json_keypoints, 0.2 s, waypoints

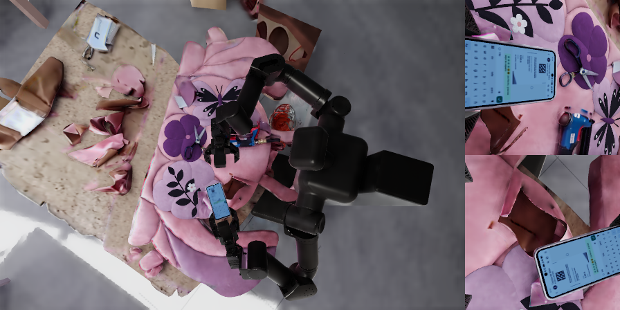R 377 93 306, -15 35 -92, 94 35 -2, 103. L 316 304 265, 42 -57 -70, -81 -59 0, 77. Camera 275 256 1536, 6 -17 -98, -95 -31 0
{"right": {"points": [394.7, 50.4, 416.9, 319.0, 71.2, 307.3, 434.1, 114.4, 304.9]}, "left": {"points": [265.1, 372.3, 348.8, 276.9, 274.7, 264.6, 355.4, 332.4, 265.0]}}

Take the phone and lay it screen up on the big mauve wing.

{"right": {"points": [394.7, 23.8, 423.7, 319.8, 45.3, 313.7, 435.0, 88.4, 312.4]}, "left": {"points": [193.2, 459.6, 331.7, 249.1, 386.4, 249.9, 281.1, 432.1, 249.8]}}
